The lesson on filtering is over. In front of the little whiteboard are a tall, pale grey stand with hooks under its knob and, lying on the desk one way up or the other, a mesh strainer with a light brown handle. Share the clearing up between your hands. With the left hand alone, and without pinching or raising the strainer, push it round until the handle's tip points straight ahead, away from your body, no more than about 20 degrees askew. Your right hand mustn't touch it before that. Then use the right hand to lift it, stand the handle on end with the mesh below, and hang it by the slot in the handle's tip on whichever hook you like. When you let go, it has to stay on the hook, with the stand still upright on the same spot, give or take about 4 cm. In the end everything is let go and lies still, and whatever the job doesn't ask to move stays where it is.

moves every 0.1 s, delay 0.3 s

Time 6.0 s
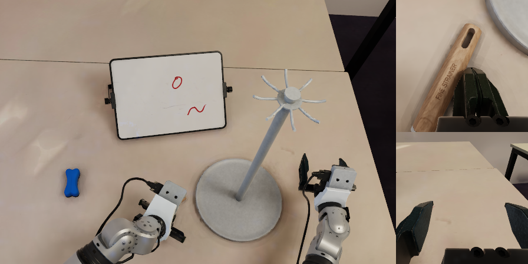C559 R594702359508511599600502491082e566688275 L509727334529579554589498455000e460694280

L474498523501476502500
L470498524502479502500
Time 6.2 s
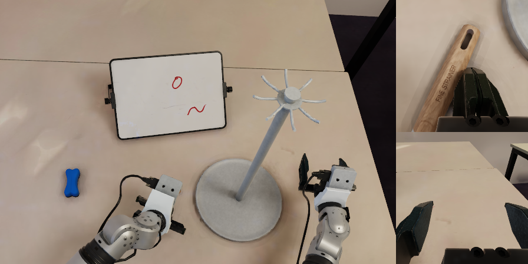C559 R594702359508511599600502491082e566688275 L507727338523579557594497466000e462694281

L466498525502483502500
L465498524501490502500
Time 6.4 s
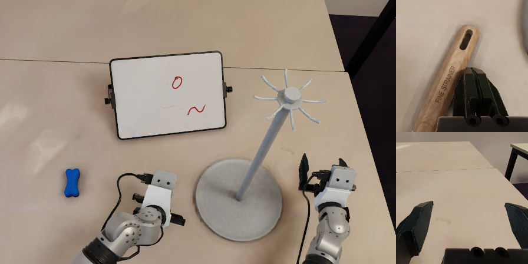C559 R594702359508511599600502491082e566688275 L505727340517579559597497476000e464694281

L464498522500495502500
L470499516498498503500
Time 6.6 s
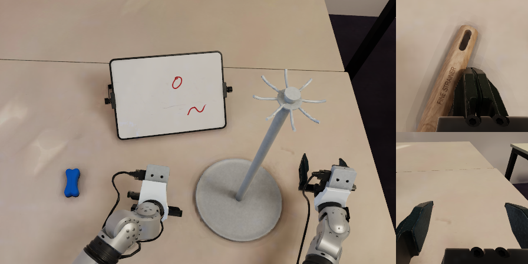C559 R594702359508511599600502491082e566688275 L499727345508579561600497491000e465693281

L476499511496500502500
L490492506497500502500
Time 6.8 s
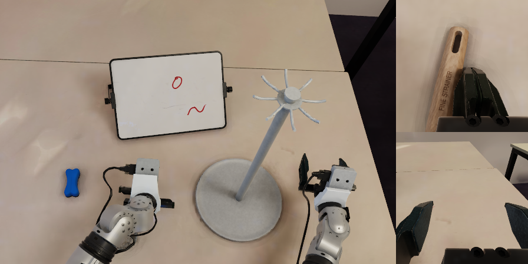C559 R594702359508511599600502491082e566688275 L493727348504579561600498497000e464692283

L500485502
L506466492
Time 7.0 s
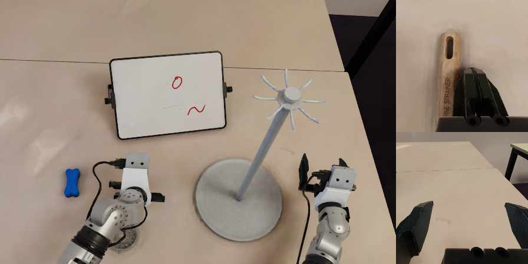C559 R594702359508511599600502491082e566688275 L489727350502580561600498498000e462690284

L506447484
L505456488
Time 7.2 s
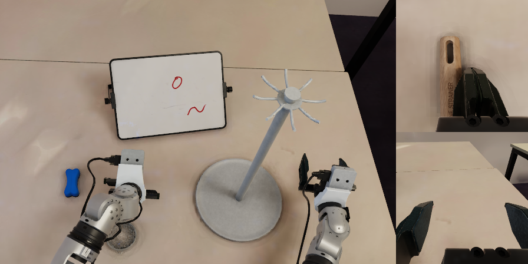C559 R594702359508511599600502491082e566688275 L486727351501582558600500498000e461688285

L502476495
L499492500
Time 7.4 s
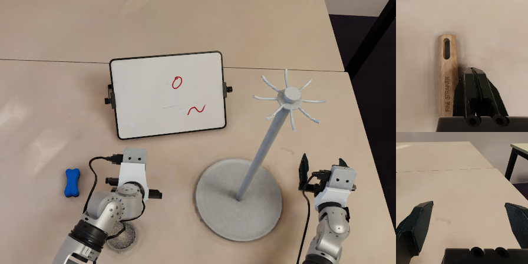C559 R594702359508511599600502491082e566688275 L488722349500582557600501499000e462688286

L500494502
L501494502
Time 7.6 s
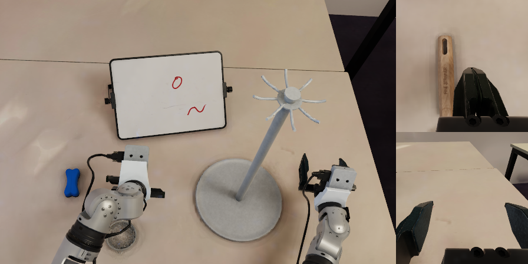C559 R594702359508511599600502491082e566688275 L489715347501582557600500498000e462688286

L500496502
L500497502
